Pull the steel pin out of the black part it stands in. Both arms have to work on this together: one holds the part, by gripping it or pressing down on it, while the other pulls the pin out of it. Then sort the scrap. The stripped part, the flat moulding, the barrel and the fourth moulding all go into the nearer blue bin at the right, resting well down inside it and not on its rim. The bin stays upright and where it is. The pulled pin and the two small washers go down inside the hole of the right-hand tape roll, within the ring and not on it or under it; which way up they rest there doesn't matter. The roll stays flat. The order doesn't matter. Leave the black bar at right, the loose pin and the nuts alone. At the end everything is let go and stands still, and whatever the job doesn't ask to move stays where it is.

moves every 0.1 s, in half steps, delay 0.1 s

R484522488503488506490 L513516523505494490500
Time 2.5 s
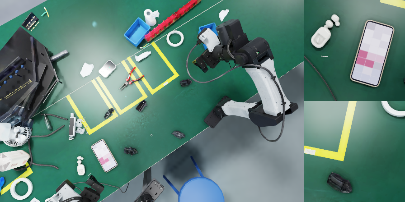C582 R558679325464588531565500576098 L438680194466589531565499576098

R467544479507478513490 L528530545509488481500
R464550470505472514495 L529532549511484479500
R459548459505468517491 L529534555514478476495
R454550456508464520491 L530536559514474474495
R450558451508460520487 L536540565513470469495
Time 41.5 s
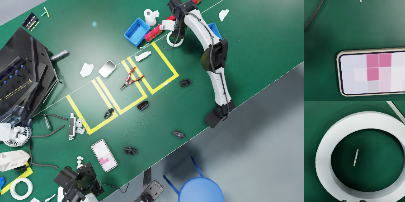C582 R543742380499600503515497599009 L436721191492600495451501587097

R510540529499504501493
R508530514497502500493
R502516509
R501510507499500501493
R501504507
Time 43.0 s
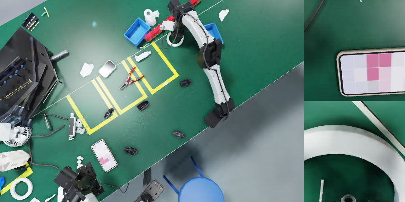C582 R544753385500600501517499599019 L436721191492600495451501587097

R501482499501500501500
R499460501507500505500
R499438501510500507500
R499412501514500509540
R495388507519500512540
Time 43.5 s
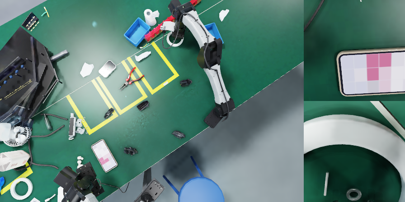C582 R545753384501600499517501599029 L436721191492600495451501587097

R493404507518500511520
R494436503512500508500
R496466498506500503500
R497478497
R497476497
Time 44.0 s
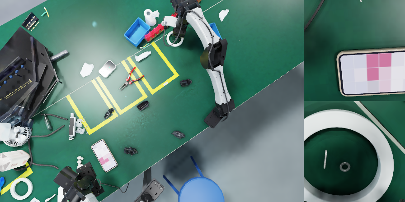C582 R545742386497600506517494598059 L436721191492600495451501587097

R496476498
R497478497
R497478497
R497482497
R497490497
hold
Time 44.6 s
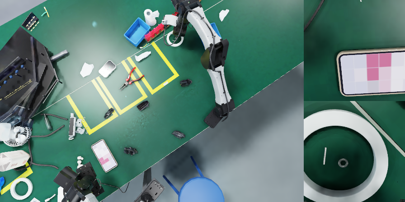C582 R545739386496600508517493598059 L436721191492600495451501587097

R497504497
R499504499
R500504500
R499504501
R499504501
R499504501
R499504501
R499504501
R499504501
R500504500
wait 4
R496502498
R484500488499500501500
R463494474500502503500
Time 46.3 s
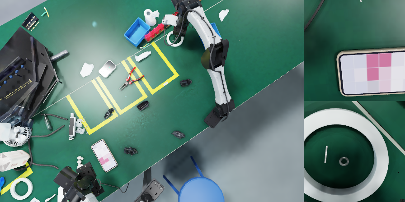C582 R545739385496600508518493598059 L436721191492600495451501587097

R438488454
R412470429503502506500
R395450412505504509500
R390440395505508512500
R390442378505512512500
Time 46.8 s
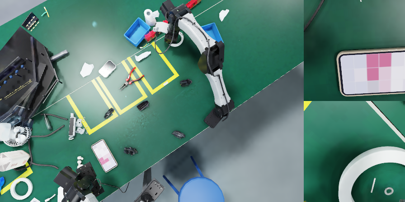C582 R531739373495600506518494598059 L436721191492600495451501587097

R394450356501514510500
R401456336500516511500
R410458322498518513500
R427458309495520513500
R445462298495520513500
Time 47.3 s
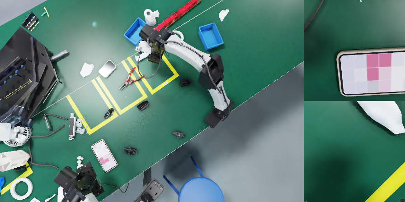C582 R509733340490599507521495598059 L436721191492600495451501587097

R466468292494522514500
R487474289491522514500
R510480292490524512500
R531488300488524511500
R549496311487524509500
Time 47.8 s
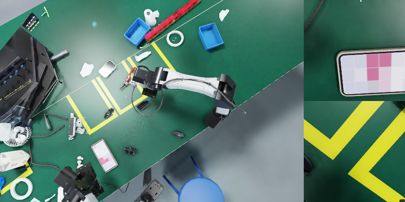C582 R503729295482598503526502597059 L436721191492600495451501587097

R566502327486524508500
R579506343484524506500
R589512361483524505500
R593516379484522504500
R595520396486522502500
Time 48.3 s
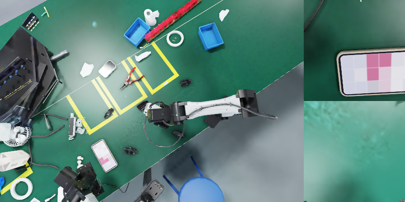C582 R518731258477597495532512594059 L436721191492600495451501587097

R593524415486520502500
R586524431487518501500
R579524447489516500500
R567522460489516500500
R555520471492514500500
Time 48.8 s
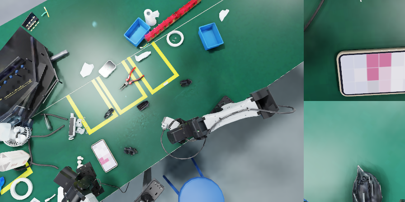C582 R537736241476596487537521590059 L436721191492600495451501587097

R542514480494510500500
R527508488497508500500
R513504496
hold
hold
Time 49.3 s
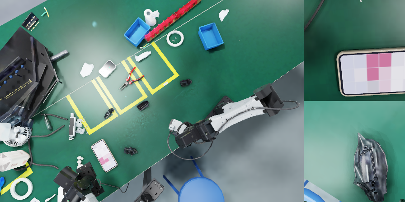C582 R544738237476596484543525587059 L436721191492600495451501587097

hold
hold
hold
hold
hold
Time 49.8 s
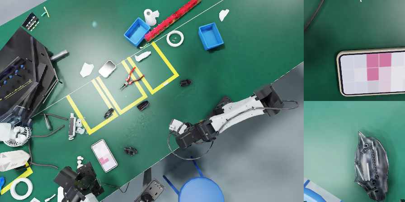C582 R545738237476596484543525587059 L436721191492600495451501587097

hold
hold
hold
hold
hold
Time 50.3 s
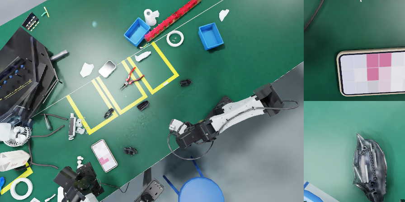C582 R544738237476596485543524587059 L436721191492600495451501587097

R500522500505500490500
R501544501511500482500
R501562504514500474500
R497556503514500476500
R490538501509502483500
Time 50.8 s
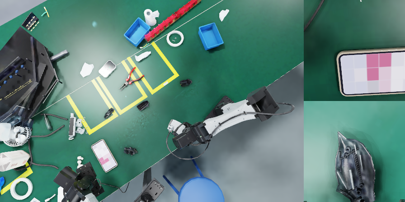C582 R546746239486599491545514588059 L436721191492600495451501587097

R483526496506502489500
R483520496505502490500
R483520496505502490500
R485516498503500492500
R486510497
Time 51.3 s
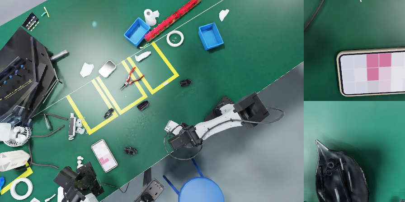C582 R547753239496600497546504589059 L436721191492600495451501587097

R486510497502500496500
R485512495503500494500
R485516495505500493500
R485512495
R487506498
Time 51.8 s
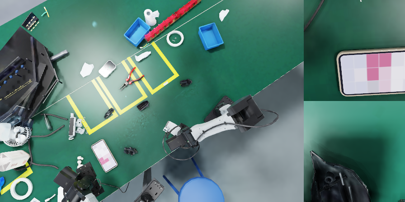C582 R546756239500600499546501589059 L436721191492600495451501587097

R490504501
R492504500
R492504500
R492504500
R493504501
R497504503
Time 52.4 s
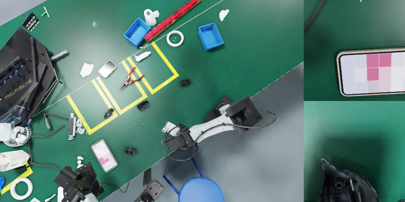C582 R545756238500600499546501589059 L436721191492600495451501587097

R501504501
R503504503500500497460
R503504503500500497460
R503504503500500497462
R504504504500502497474
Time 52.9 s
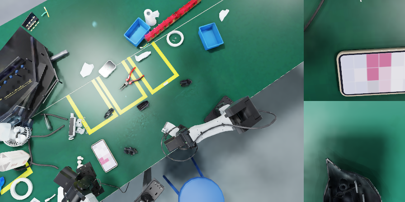C582 R545756237500600499546501589027 L436721191492600495451501587097

R504504504500502497474
R504504504500502497474
R504504504
R504504504
R504504504
R504504504
R504504504
R504504504
R504504504
R504504504
R503482503495502507490
R503458503491502517490
R500430503485502528490
R493408498479500539490
R495400524481498539490
